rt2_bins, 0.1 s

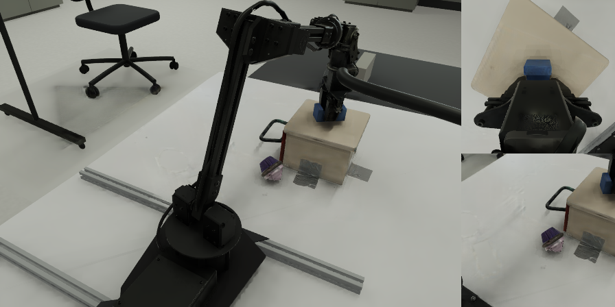R 368 -71 132, 2 1 -100, -82 -57 -2, 29. Camera -289 -205 497, 70 39 -60, 49 -87 1

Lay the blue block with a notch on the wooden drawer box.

0 128 128 127 128 128 128 176
